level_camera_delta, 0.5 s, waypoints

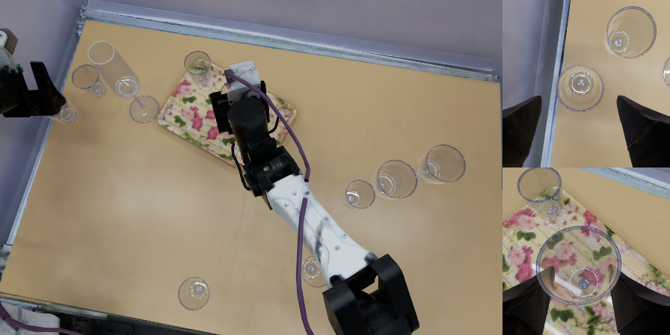R -31 654 314, -25 38 89, 96 1 26, 58. L -455 638 315, 0 73 68, 100 0 0, 82. Camera 757, 0 97 24, 100 0 0

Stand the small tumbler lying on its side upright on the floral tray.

R480478535520492506483 L500500500500500500501
